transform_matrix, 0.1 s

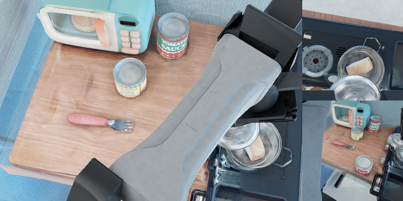R 328 -168 150, 4 -33 -94, -99 -17 2, 14. Camera 88 -78 747, 37 8 -92, 21 -98 0
matrix: 0.163 -0.986 0.036 0.328 -0.930 -0.165 -0.329 -0.168 0.330 0.020 -0.944 0.150; gripper: 0.014

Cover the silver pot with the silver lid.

matrix: 0.162 -0.986 0.037 0.329 -0.929 -0.165 -0.331 -0.171 0.333 0.019 -0.943 0.149; gripper: 0.000
